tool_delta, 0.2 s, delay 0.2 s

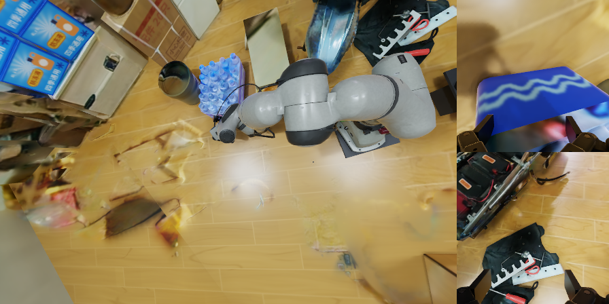R 753 621 679, -17 87 47, 96 3 29, 88. L -311 1066 243, -28 86 42, -91 -38 17, 88. Camera 1209, -27 96 3, 96 27 0

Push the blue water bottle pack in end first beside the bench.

L453498507504498493499
